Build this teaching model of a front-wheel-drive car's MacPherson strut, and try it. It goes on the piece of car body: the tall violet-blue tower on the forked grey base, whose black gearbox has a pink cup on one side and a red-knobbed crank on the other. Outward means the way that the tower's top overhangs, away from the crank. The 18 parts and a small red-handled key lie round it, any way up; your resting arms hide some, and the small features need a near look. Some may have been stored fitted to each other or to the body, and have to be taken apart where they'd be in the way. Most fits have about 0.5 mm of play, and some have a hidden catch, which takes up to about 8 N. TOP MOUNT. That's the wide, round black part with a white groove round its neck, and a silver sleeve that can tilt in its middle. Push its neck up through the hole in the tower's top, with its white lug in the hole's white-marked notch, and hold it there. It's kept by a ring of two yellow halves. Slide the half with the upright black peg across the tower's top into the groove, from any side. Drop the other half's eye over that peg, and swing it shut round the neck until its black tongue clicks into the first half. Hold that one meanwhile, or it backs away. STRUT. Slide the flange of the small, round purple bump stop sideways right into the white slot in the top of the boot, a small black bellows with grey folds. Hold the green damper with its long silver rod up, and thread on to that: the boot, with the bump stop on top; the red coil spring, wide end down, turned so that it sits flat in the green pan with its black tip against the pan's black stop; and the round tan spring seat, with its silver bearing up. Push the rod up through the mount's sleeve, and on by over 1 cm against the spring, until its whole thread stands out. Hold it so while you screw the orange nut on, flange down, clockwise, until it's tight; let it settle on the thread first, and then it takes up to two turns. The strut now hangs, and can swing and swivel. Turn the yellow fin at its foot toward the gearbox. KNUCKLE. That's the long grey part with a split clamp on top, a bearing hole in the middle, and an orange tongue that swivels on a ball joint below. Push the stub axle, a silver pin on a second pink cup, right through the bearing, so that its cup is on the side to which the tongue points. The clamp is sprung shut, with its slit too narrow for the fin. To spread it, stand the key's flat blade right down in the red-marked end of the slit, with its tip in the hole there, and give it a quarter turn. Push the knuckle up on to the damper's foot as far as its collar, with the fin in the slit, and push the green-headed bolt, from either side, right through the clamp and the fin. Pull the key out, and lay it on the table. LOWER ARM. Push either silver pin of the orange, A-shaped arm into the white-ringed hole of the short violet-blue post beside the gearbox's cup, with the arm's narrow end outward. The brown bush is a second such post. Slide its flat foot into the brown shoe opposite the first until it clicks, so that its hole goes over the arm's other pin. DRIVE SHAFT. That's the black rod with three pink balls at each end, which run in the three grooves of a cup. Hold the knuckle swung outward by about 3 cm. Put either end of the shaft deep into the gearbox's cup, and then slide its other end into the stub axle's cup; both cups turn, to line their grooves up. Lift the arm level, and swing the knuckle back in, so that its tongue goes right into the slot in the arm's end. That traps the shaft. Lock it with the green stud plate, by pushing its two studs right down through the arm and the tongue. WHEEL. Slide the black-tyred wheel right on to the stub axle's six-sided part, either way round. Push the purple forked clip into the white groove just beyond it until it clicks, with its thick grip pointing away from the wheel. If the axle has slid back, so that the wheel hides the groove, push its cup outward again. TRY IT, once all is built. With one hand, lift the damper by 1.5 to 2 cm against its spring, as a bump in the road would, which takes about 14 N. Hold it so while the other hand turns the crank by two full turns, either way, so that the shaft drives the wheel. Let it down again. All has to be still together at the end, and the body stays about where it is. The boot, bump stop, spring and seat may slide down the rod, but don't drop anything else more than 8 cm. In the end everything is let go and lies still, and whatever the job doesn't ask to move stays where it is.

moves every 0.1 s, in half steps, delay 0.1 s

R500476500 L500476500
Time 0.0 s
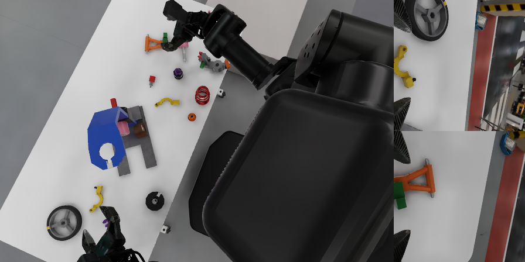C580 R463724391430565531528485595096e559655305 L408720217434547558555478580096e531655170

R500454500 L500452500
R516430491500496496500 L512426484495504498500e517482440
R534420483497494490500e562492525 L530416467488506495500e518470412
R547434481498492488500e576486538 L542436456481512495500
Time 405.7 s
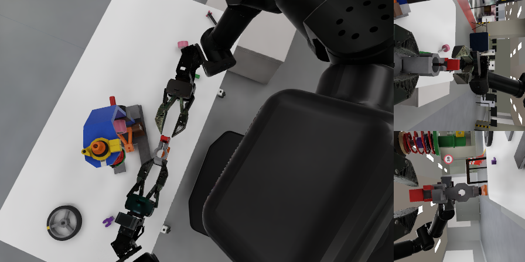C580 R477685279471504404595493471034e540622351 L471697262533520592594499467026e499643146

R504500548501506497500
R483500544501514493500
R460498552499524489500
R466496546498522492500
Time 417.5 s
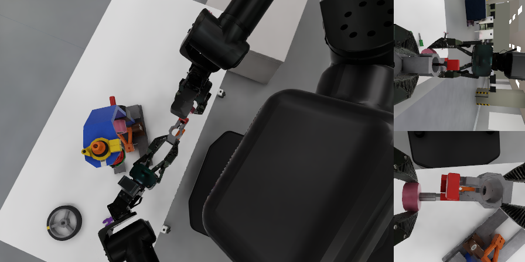C580 R492707305481597482413492548044e555603362 L482694278555519581583500444026e491648162

R497492474497504499490
R500494479499504498490
R497494479497504499490
R497494483
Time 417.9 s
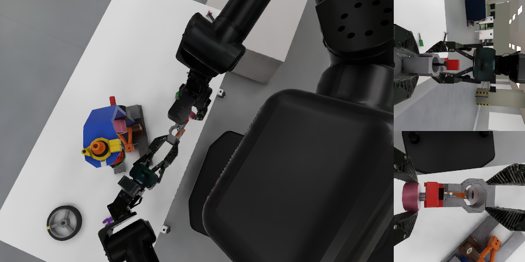C580 R492705300482597481415494552044e552606361 L482694278555519581583500444026e491648162

R499496487499502498490
R500496484497502499490
R497494486497504499490
R500496491
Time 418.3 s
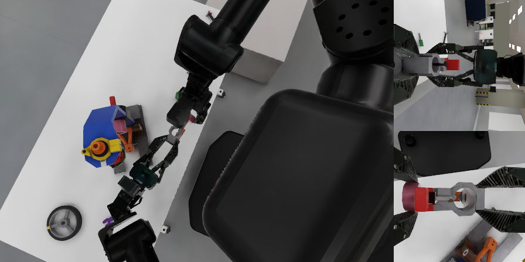C580 R492704297483596480416496553044e551608360 L482694278555519581583500444026e491648162

R495498498
hold
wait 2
R497500502502502499490
R496498500501504497490
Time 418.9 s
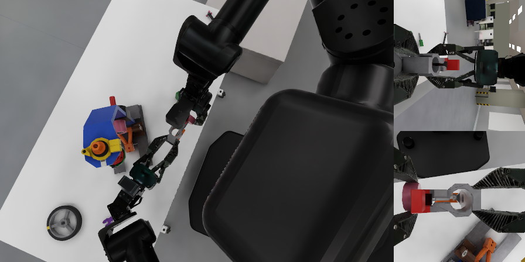C580 R492704296483596480416497554044e550608360 L482694278555519581583500444026e491648162

R492496493
R489498492501504497490
R489498488
R488498486
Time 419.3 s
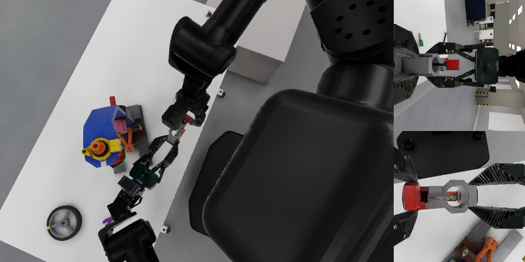C580 R491704295485597480417498556044e548610359 L482694278555519581583500444026e491648162

R494500490
R495502491e484494500
R492500490e481492499
R489498492
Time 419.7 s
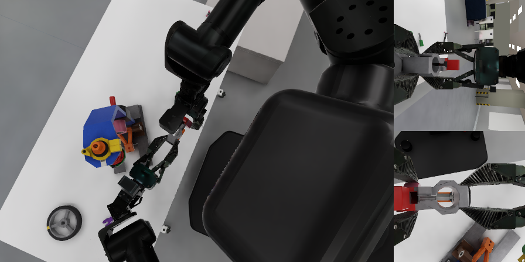C580 R489704292485597480418499557044e545611358 L482694278555519581583500444026e491648162

R492498493
R493500495
R494500497
hold
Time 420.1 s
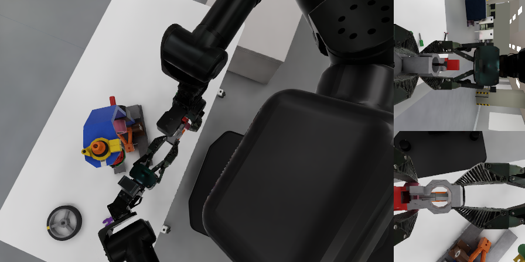C580 R488704291485597480417499556044e542611357 L482694278555519581583500444026e491648162

hold
hold
hold
hold
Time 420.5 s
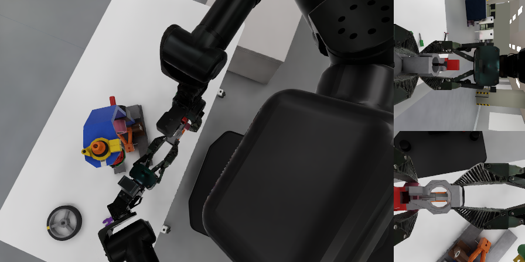C580 R488704291485597480417499556044e542612357 L482694278555519581583500444026e491648162

R496498497
R495498496
R490498490
R490500487
R490500487
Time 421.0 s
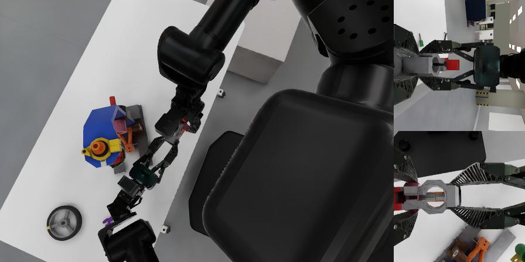C580 R487703289485597480417499556044e540612356 L481694278555519582583500444026e491648162

R490500490e480490497
R492500490e482486501
R494500497
R495500496
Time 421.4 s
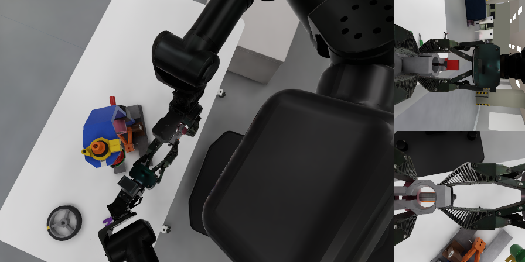C580 R486703287485597480418499557044e537612355 L482694278555519581583500444026e491648162

R497500495
R495498496
R495498496e488486502
R494498494e488484502
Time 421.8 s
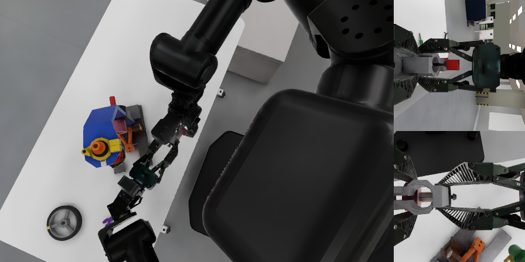C580 R485703286485597481418499557044e536612355 L482694278555519581583500444026e491648162

R493498495
R495500498
hold
hold
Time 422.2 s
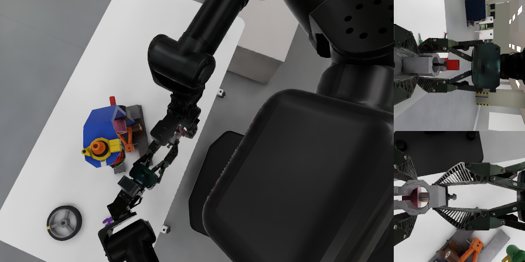C580 R485703285485597480417499556044e534611355 L482694278555519581583500444026e491648162

hold
R496500497
R495500496
R492500490
R491500489
R493500492
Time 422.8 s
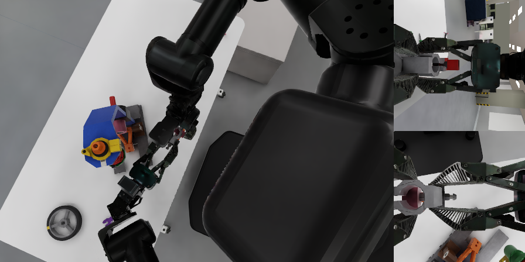C580 R484703284485597480417499556044e533611354 L482694278555519582583500444026e491648162

R493498492e486488499
R491498491e483486498
R492498493
R490498490
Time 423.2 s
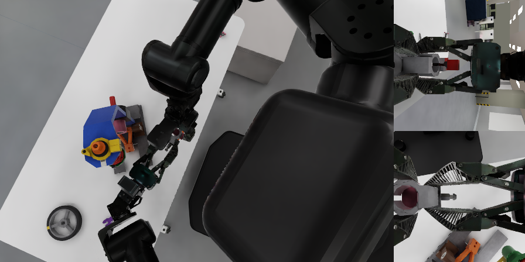C580 R483704283486597481417499556044e530610353 L481694278555519581583500444026e491648162

R489498488
R491496489 L501496502
R491494489 L504496503
R492494490 L504496503
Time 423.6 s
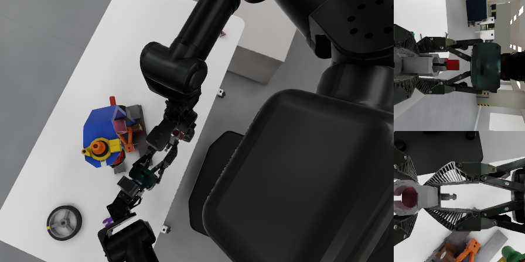C580 R483704283486597482418499557044e529610352 L481695278554520582583500444026e491648161

R492494490 L504496503
R492494490 L504496503
R492494490 L504496503
R492494490 L504496503
R492494490 L504496503
R492494490 L504496503
R492494490 L504496503
R492494490 L504496503
R492494490 L504496503
R492494490 L504496503
R494496494 L504496503
R496498497498500501490 L504496503
R498500501500500500490 L504496503
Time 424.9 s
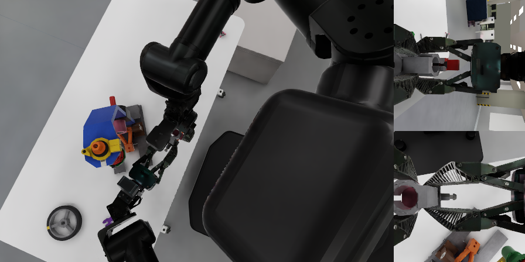C580 R483704283486597481417499556044e529610352 L481695278554520582583500445026e491648161

R499502503502500499490 L504496503
R499500503503500501514 L504496503
R497500504501502502506e494490501 L502494503
Re495490503 L501496502
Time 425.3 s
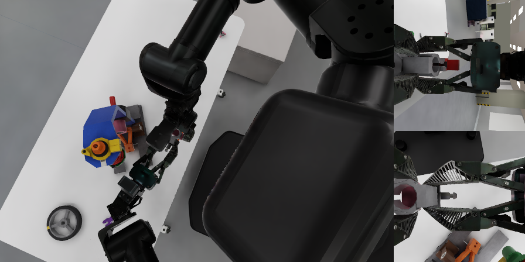C580 R482704283486597482418498557047e528610352 L482694278555519581583500444026e491648161

R502500503 L495504496
R504502503 L495506496
R502502503 L495506496
R502502503 L495504496
